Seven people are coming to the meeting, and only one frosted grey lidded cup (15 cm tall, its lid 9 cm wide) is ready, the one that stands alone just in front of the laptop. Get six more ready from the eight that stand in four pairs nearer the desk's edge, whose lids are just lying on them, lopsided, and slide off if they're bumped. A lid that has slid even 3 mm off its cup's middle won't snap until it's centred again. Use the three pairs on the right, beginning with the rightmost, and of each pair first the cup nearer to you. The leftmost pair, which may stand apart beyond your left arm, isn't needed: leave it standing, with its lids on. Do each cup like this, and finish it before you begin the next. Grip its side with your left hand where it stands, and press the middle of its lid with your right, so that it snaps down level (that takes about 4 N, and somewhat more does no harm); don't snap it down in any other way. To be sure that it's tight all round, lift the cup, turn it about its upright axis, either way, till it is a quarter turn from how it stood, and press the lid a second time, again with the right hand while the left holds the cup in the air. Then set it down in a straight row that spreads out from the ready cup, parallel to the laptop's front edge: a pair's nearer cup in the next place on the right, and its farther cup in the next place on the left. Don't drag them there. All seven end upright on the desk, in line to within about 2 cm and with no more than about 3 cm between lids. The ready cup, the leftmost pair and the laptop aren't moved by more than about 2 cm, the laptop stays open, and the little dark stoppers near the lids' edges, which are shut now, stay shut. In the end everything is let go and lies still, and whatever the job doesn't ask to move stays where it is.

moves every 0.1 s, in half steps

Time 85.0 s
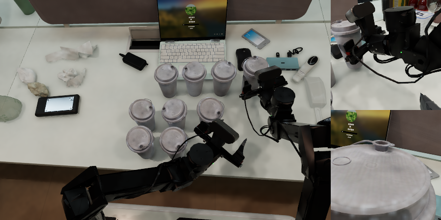C562 R559704390473513595596501527073 L533688327568521570572502430087

R504516504 L488542495502448494500
R502516502504500500490 L484542501502448494500
R496514498504496500490 L479542511504450494500
R492512498504494500490 L475540515504450492500
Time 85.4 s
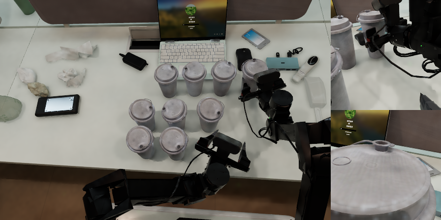C562 R558708390472512595596501528073 L530698326544519588589504454087

R496504498502496500514 L469542522504450492500
L465542526504450494500
R500500498500500500512 L462540530504450494500
L460538530504450494500
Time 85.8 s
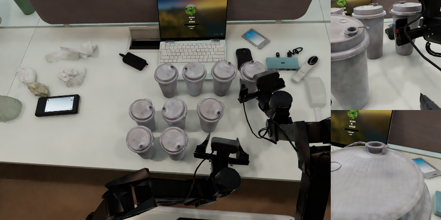C562 R558708390471512595596501529086 L525707330517516597598503482087

R505498486 L459536528502452496500
R509496476 L461536526502454498500
R512490465 L467528522502464500500
R514484463 L473520515502474500500
